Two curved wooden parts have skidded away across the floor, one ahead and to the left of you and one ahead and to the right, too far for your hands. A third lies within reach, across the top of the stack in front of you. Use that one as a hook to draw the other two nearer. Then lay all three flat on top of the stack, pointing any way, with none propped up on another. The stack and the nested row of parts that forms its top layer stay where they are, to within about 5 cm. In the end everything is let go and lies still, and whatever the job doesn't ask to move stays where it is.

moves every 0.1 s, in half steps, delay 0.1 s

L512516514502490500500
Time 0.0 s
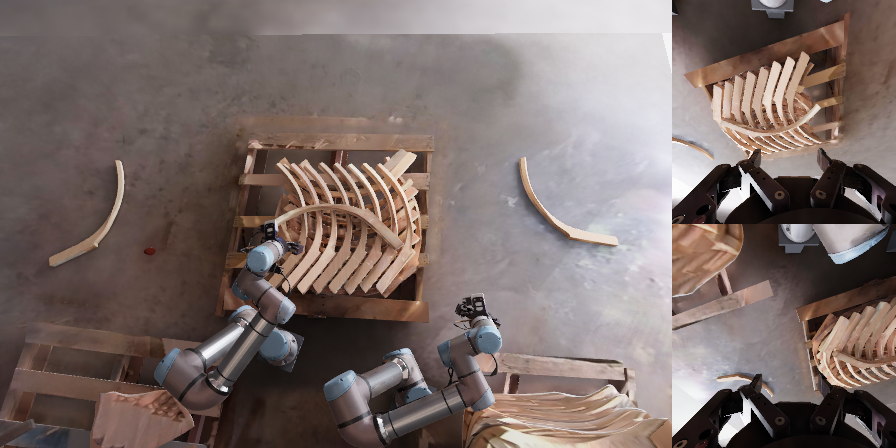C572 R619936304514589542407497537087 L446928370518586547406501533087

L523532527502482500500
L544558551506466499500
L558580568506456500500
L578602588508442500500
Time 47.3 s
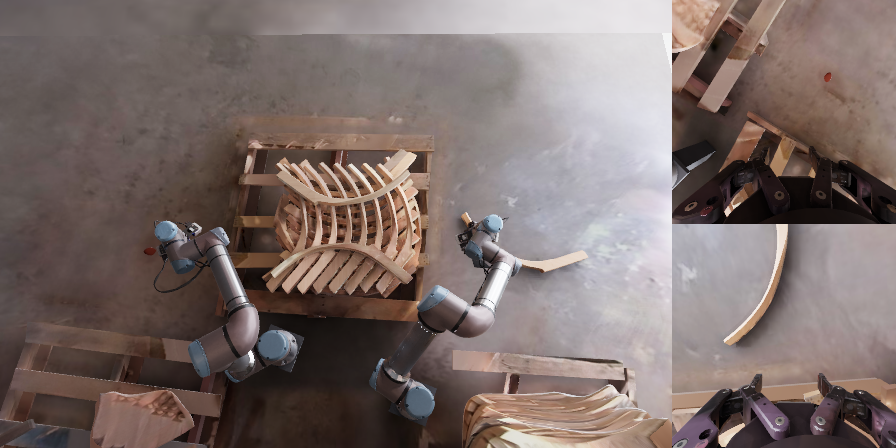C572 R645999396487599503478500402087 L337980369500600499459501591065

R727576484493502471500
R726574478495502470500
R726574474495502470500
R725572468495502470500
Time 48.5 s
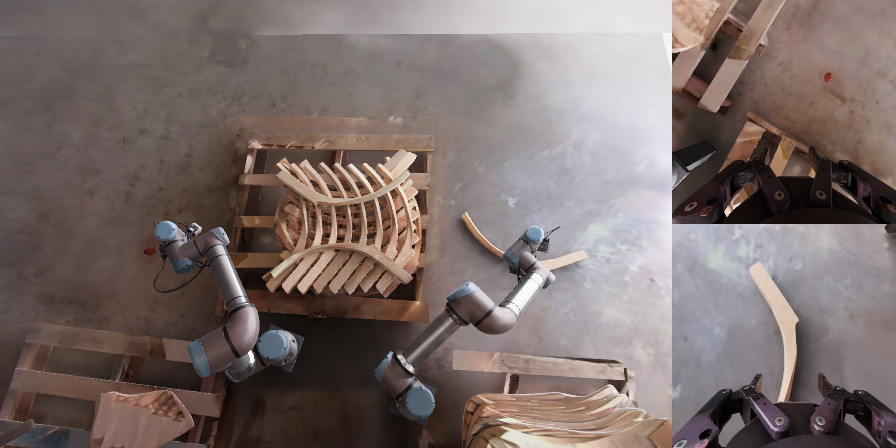C572 R720999385521598495476500403087 L337980369500600499459501591065

R561516480498500492500
R534510489
R519504493
R510502498
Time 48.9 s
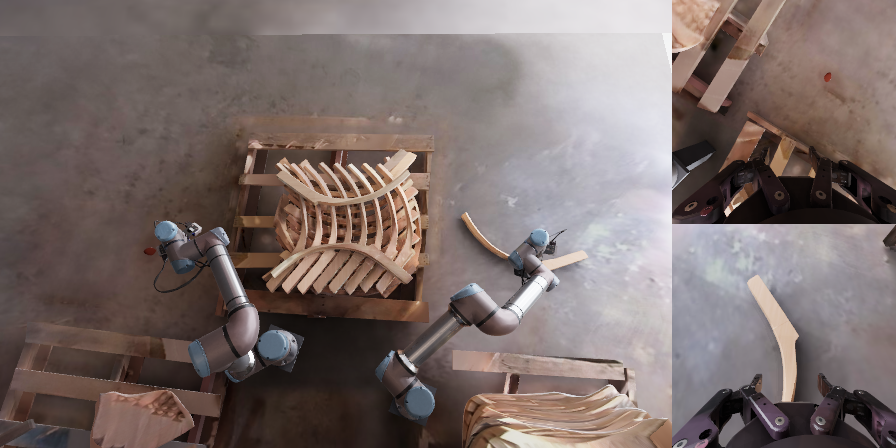C572 R727999383524597494476500403087 L337980369500600499459501591065

R506502499
R504502499
R504502499
R503502497
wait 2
R500522498
R497546497
R495578495500502498500
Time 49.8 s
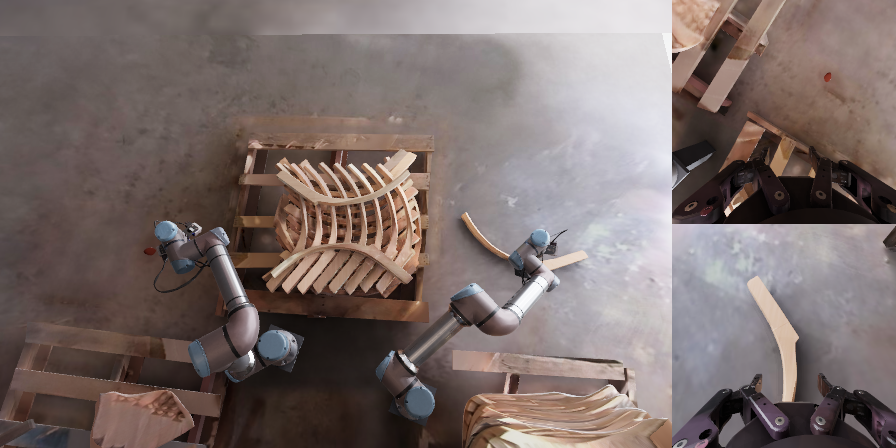C572 R727999383524597494476500403087 L337980369500600499459501591065

R490604492
R490612492
R488610495500504498500
R493596496500502498491
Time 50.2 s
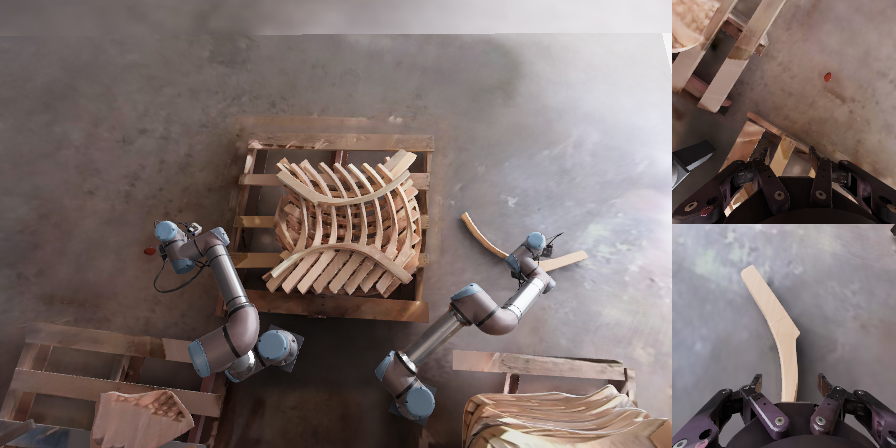C572 R726999382525597494475500403087 L337980369500600499459501591065

R495582497500502500491
R498554500500502500460
R499532502500500500460
R499516502500500500460
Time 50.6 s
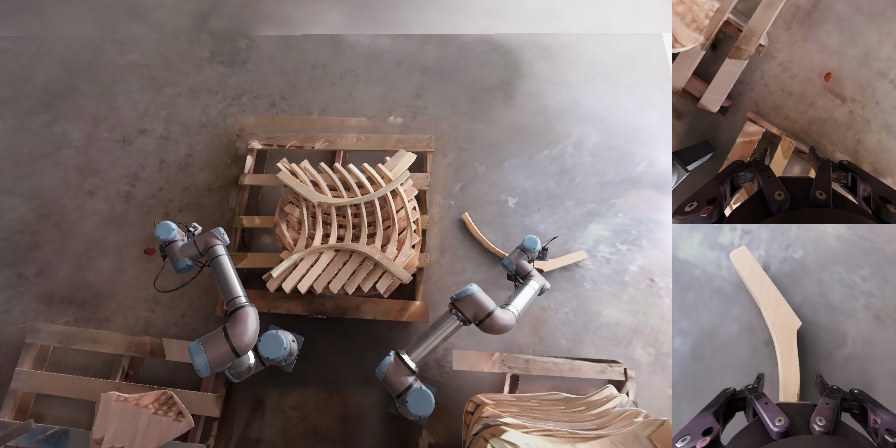C572 R726999381525597493475500403078 L337980369500600499459501591065

R499506502500500500460
R499502502500500500460
R499498502500500500460
R500498500500500500460
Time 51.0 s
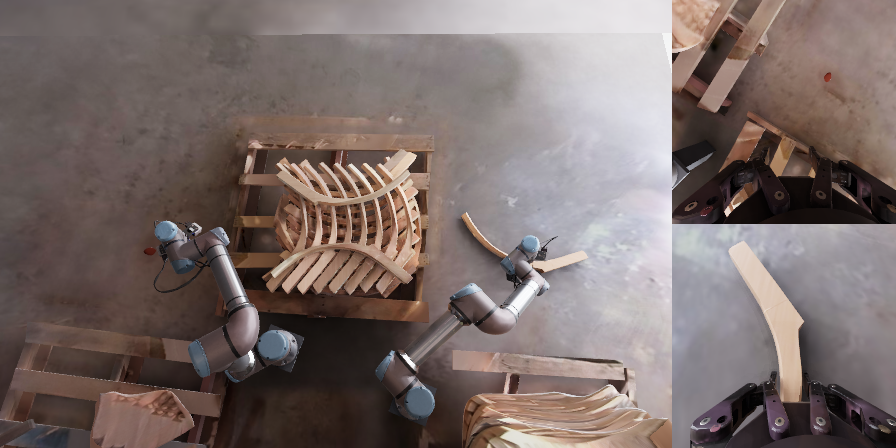C572 R726999382525597493475500403040 L337980369500600499459501591065

R500500500500500500460
R500500500500500500463
R500500500500500500463
R500472500500500500463
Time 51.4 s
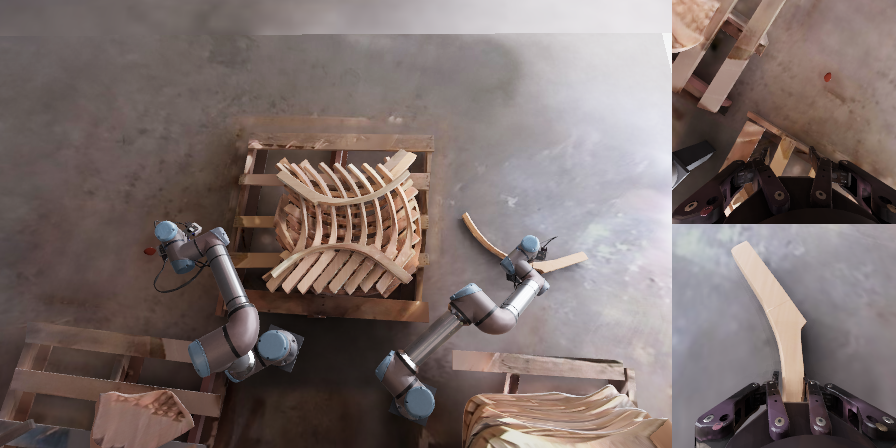C572 R726999382525597493475500403036 L337980369500600499459501591065

R500446500
R488404503
R482364509
R450338521501498498490
R421322532500496498490
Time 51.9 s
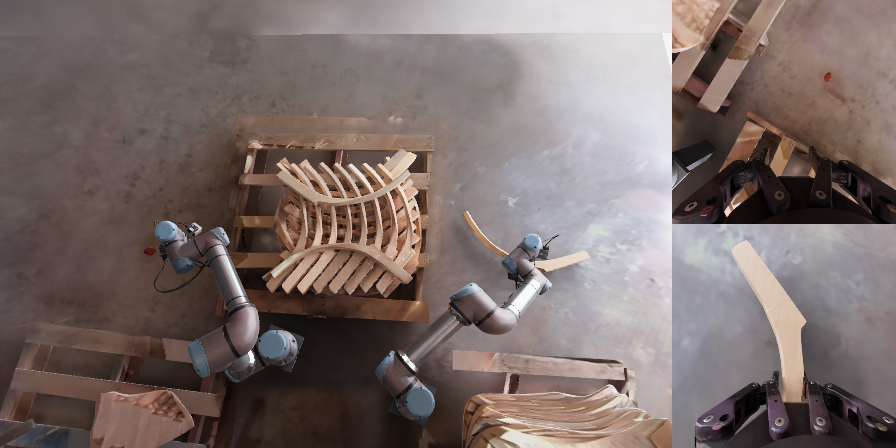C572 R724999382525597493475500403036 L337980369500600499459501591065

R395314541500494498490
R378312547500494500490
R368310550500492500490
R362310551502492500490
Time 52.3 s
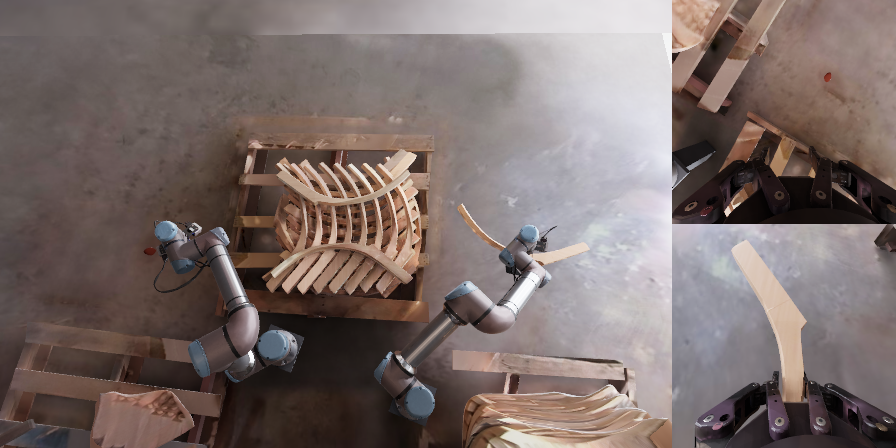C572 R711999387525597493477499403036 L337980369500600499459501591065

R358312550502492500490
R354314551502492500490
R345322549500492500490
R337330547500492498490
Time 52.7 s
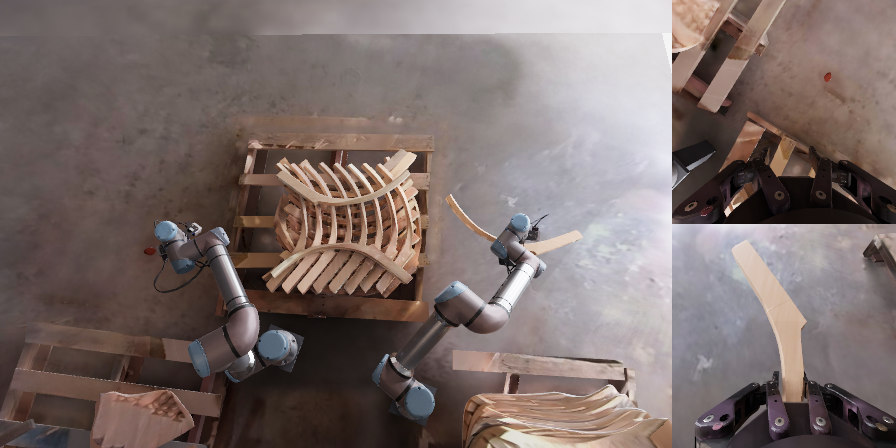C572 R694999393525597495480500402036 L337980369500600499459501591065

R324344545500492498490
R314354541500492498490
R303372537502492500490
R294386533502492500490
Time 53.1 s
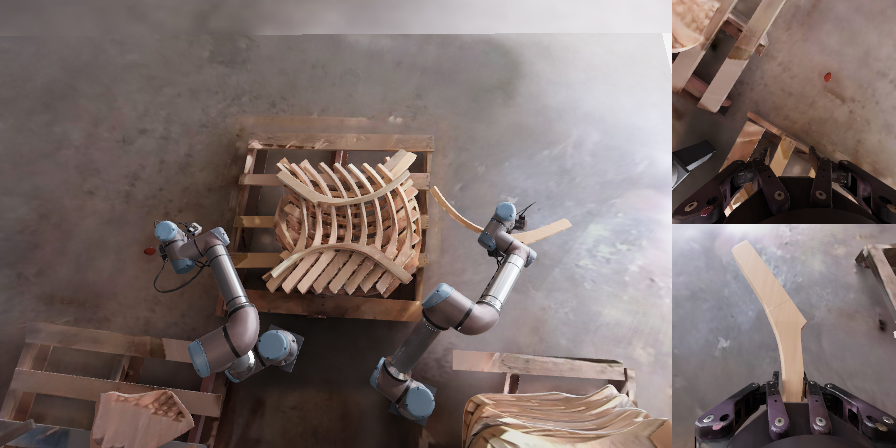C572 R673999399526597495484499401036 L337980369500600499459501591065

R284406528502492500490
R277422523500494500490
R272442518500494500490
R269458515500494500490
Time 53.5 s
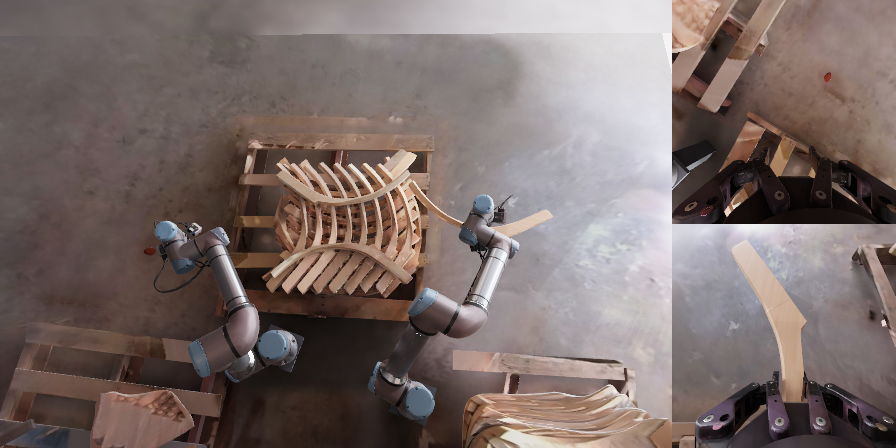C572 R647999402526597496487500401036 L337980369500600499459501591065

R267474509500494500490
R264488506502494500490
R264496504502494500490
R264500504502494500490
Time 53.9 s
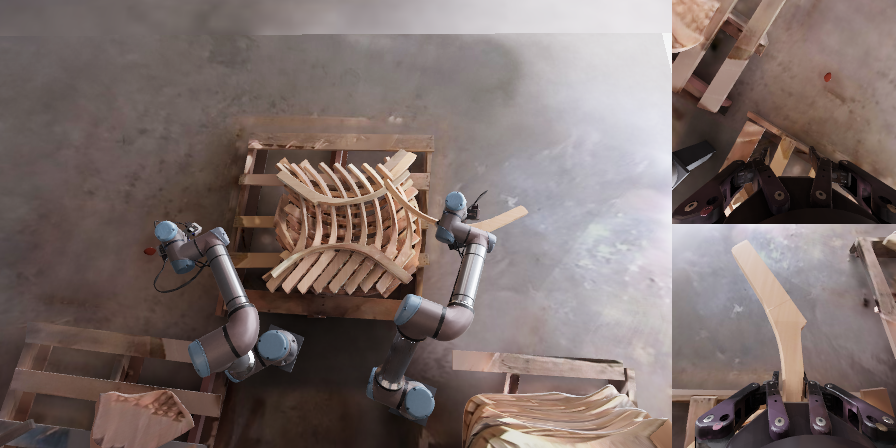C572 R619999403526597497489499401036 L337980369500600499459501591065

R264502506501494498490
R264504506500492498490
R265508508500492498490
R263510510500492500490
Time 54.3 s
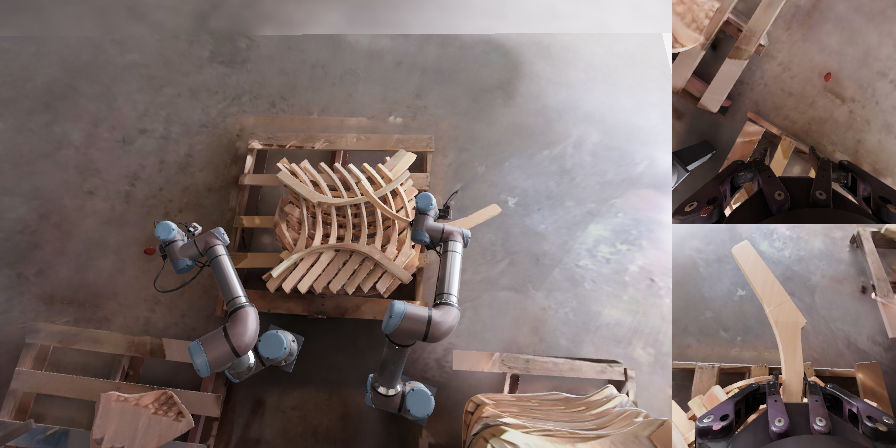C572 R591999404526596497492500400036 L337980369500600499459501591065

R264512514500490500490
R265514518500490500490
R264516522502488500490
R265518526502488500490
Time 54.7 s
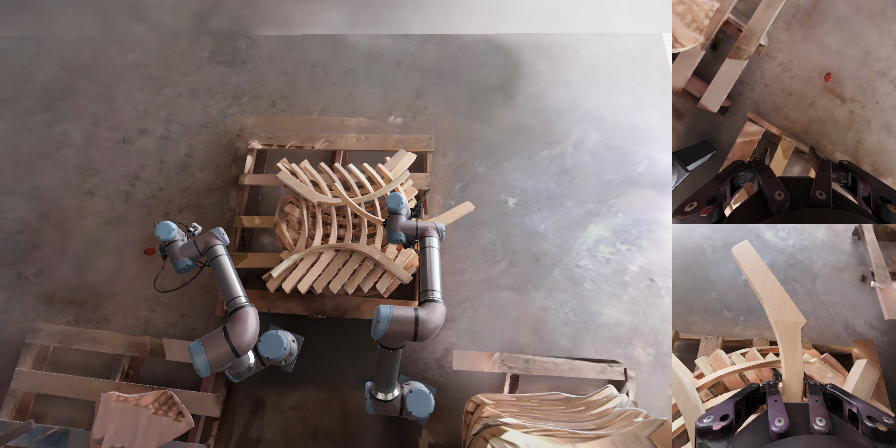C572 R563999406526596498496499400036 L337980369500600499459501591065

R264520529502488500490
R264520531500486500490
R280538529500488500490
R294554527500488500490
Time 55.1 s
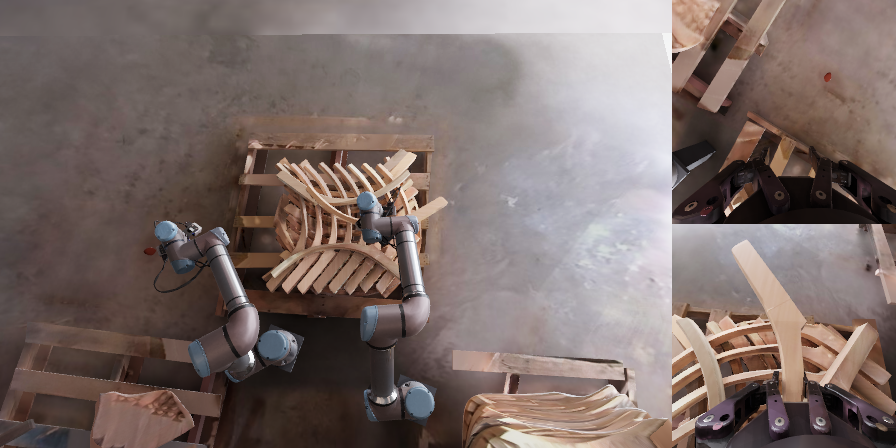C572 R532999410526596500502499400036 L337980369500600499459501591065

R337580523500490500490
R376598517500492500490
R418602510
R451600508
